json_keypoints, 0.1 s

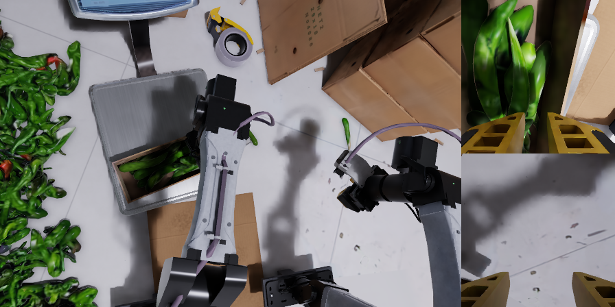R 266 -289 228, 0 0 -100, 66 -75 -1, 44. L 370 64 190, -18 -4 -98, -90 -39 18, 16. Camera 314 177 851, 9 -26 -96, -9 -96 25
{"right": {"points": [266.8, -289.2, 347.9, 245.4, -264.5, 228.1, 287.4, -312.9, 227.7]}, "left": {"points": [391.5, 69.8, 307.5, 353.9, 57.4, 192.9, 386.0, 71.4, 186.4]}}

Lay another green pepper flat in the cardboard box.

{"right": {"points": [266.8, -288.9, 347.8, 245.4, -264.2, 228.0, 287.6, -312.8, 227.7]}, "left": {"points": [388.9, 70.0, 330.7, 358.2, 56.0, 214.2, 390.4, 69.9, 209.4]}}
